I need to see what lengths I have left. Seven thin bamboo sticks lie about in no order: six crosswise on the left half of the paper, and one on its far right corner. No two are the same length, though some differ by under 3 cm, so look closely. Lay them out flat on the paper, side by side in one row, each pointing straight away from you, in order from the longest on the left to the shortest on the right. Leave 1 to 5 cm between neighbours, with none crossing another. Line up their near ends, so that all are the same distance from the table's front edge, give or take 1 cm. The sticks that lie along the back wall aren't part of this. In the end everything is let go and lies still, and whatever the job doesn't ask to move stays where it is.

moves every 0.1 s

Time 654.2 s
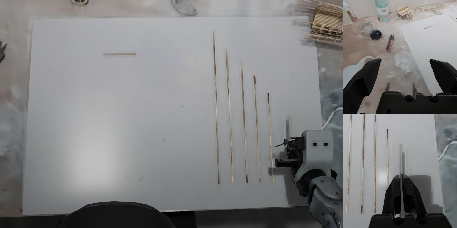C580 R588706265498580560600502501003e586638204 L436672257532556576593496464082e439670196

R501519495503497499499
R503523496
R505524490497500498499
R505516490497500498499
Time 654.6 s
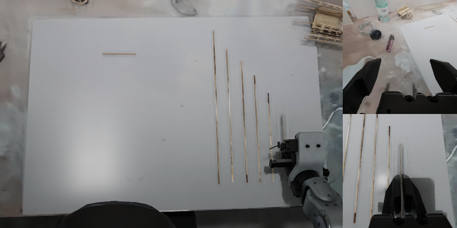C580 R587711266497578562600502503003e586643203 L436672257532556576593496464082e439670196

R505510490497501499499
R504506491497501499499
R503504493
R503504493
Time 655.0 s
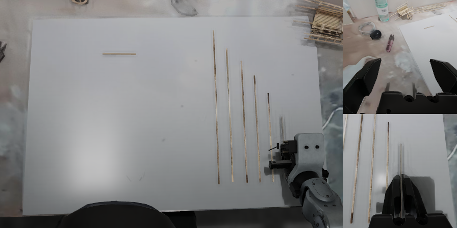C580 R587712265497579562600501503003e585644203 L436672257532556576593496464082e439670196

R503504493
R502503495
R502502497
R502502498
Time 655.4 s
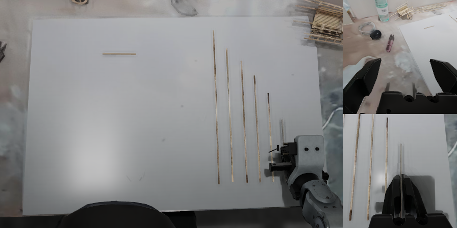C580 R588713264497580561600501503003e585644203 L436672257532556576593496464082e439670196

R501501499
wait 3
R500501501
R500503502
R500502502
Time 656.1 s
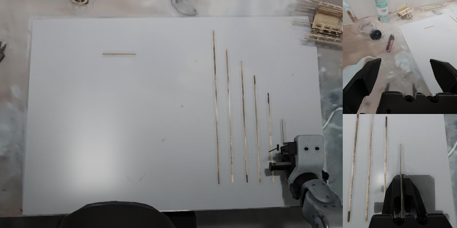C580 R588713264498580561600501503003e585644203 L436672257532556576593496464082e439670196

R500502500
R500501499500500500514
R500501499500500500510
R500501500500500500505
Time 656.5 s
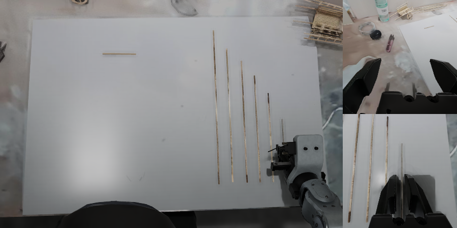C580 R588714265497579561600501503012e585645203 L436672257532556576593496464082e439670196

hold
hold
hold
R500497500
R500493500
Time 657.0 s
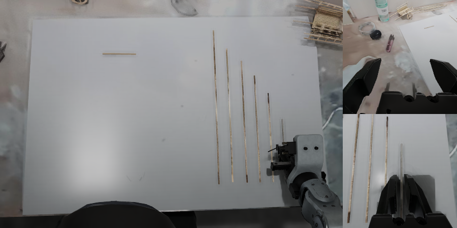C580 R588714264497580560600501503012e585644203 L436672257532556576593496464082e439670196

R499483501
R497474504
R479469517501491500500
R462469528500482499500
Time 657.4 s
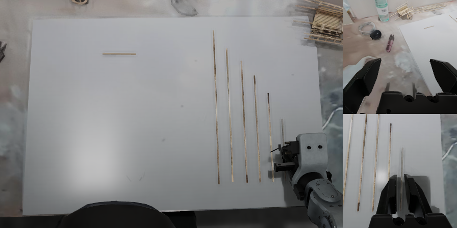C580 R585706266495581558600499510012e586638205 L436672257532556576593496464082e439670196

R445480535499474497500
R438492535498471496500
R436504531496469494504
R439512524493469491500
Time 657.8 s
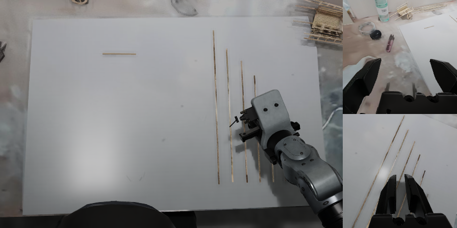C580 R562700283478579557589493544014e586641220 L436672257532556576593496464082e439670196

R442515520492469489500
R444512523494469488500
R448511526496469487500
R448509529498469488500
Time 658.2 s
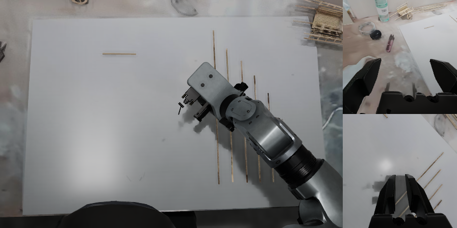C580 R538702293466584542564488576015e577651240 L436672257532556576593496464082e439670196

R448507533501470489505
R447506535503470490505
R449504537504471491500
R451501538505472492500
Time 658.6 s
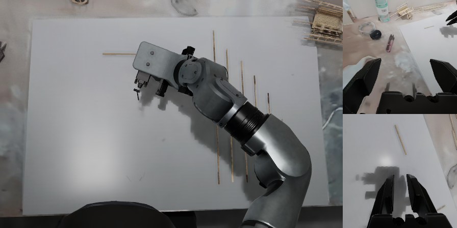C580 R517705305460587529530483594019e560651256 L436672257532556576593496464082e439670196

R464499532505478493500
R476498525504484495500
R492496517504492497500
R497494510503496499500
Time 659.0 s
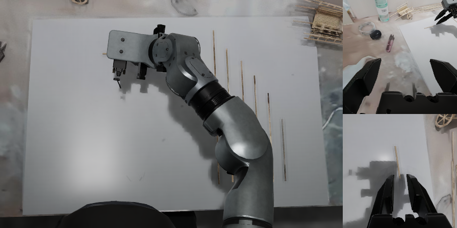C580 R508707311460588523512480597019e546651261 L436672257532556576593496464082e439670196

R499492506503498499500
R496492505
R496491504
R496491504
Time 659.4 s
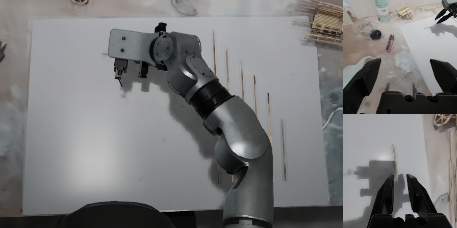C580 R508706312460588524512479597019e546650261 L436672257532556576593496464082e439670196

R496493503
R497496501
R499498501
hold
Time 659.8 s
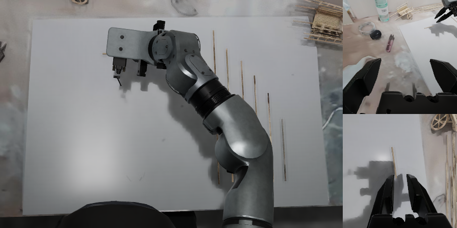C580 R508705312460588525511478597019e546650261 L436672257532556576593496464082e439670196

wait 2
R500507501500499500495
R500514501501498500495
R501519501501497500500
R503522501501497500500
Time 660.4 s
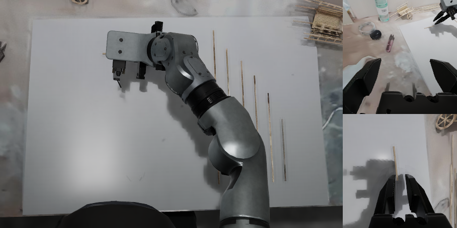C580 R507709312459588524508477597015e543652261 L436672257532556576593496464082e439670196

R503519501
R505516501501499499500
R503513501
R503512500
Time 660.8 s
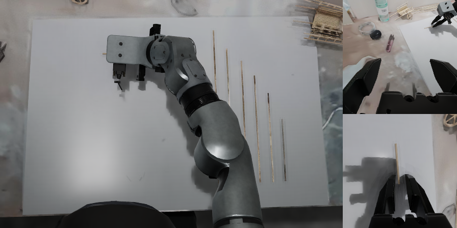C580 R507713313458587525506476597015e538654260 L436672257532556576593496464082e439670196

R505510500500500499495
R505510498499500499495
R506510497499501499495
R506509497498502498495
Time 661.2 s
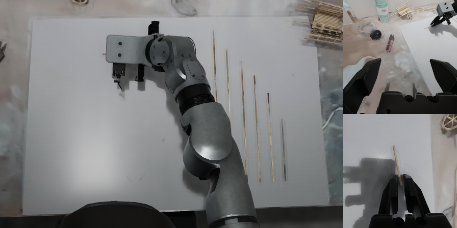C580 R506713314456586525504474597006e535654260 L436672257532556576593496464082e439670196

R505509496498502498495
R507509497498502498500
R506508497
R506508497
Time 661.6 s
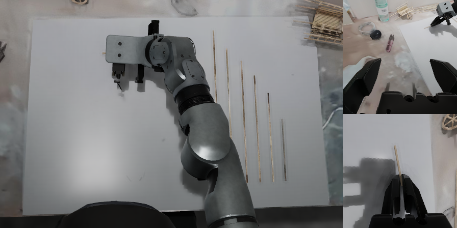C580 R506714314456586525505474596004e534654260 L436672257532556576593496464082e439670196

R506507497
R506501497498501498508
R505495497
R505485497e536493504
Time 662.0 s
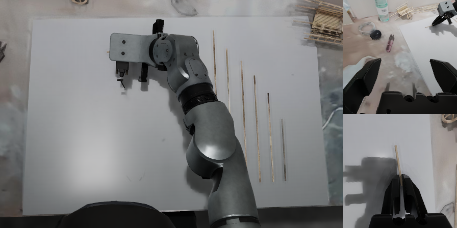C580 R510713314460588525507476597004e537653260 L436672257532556576593496464082e439670196

R497476495e535489504
R486475493499497502500
R488479495
R493487497
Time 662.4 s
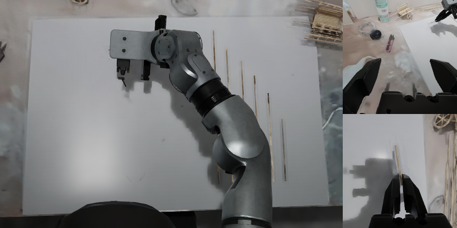C580 R509706313460589524505476597004e545650261 L436672257532556576593496464082e439670196

R494493498
R495496499
R496496500
R495496500
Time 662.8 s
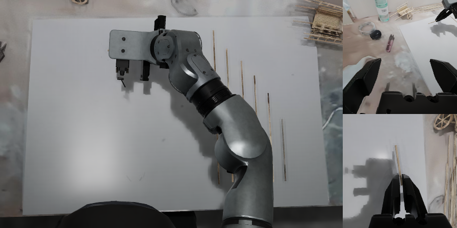C580 R509706312460589524505476597004e546650261 L436672257532556576593496464082e439670196

R496496501
R497497501
R498498501
R498498500
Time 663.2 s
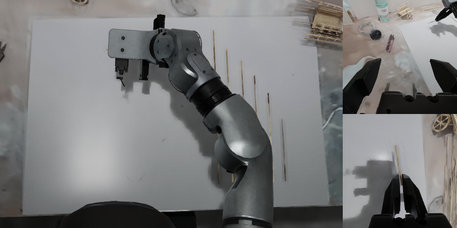C580 R508705313459588524505476597004e546649261 L436672257532556576593496464082e439670196

hold
hold
hold
hold
R509500494500505500500
